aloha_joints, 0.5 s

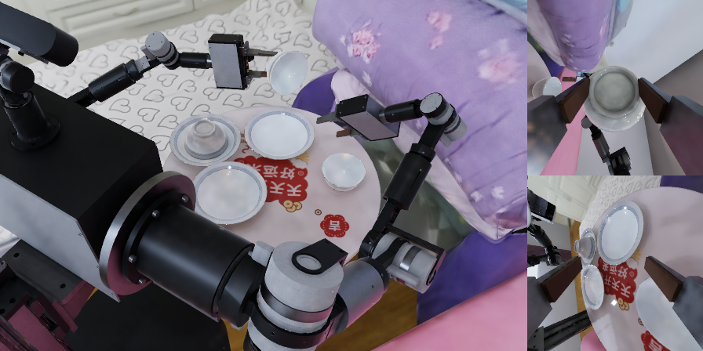R joints 151 -77 -97 -55 67 107 -6, 606 -238 154, 1 77 -64, 43 -58 -69, 74. L joints -122 -98 126 -82 -84 35 -36, 632 -43 261, 29 -95 14, 9 17 98, 52. Camera -252 -548 1059, 54 32 -78, 52 -85 0
[-2.127, -1.704, 2.203, -1.439, -1.472, 0.606, -0.623, 0.71, 2.640, -1.347, -1.686, -0.957, 1.165, 1.875, -0.113, 1.00]

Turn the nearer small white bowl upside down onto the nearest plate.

[-2.127, -1.704, 2.203, -1.439, -1.472, 0.606, -0.623, 0.15, 2.737, -1.128, -2.007, -1.058, 1.116, 2.022, 0.227, 1.00]
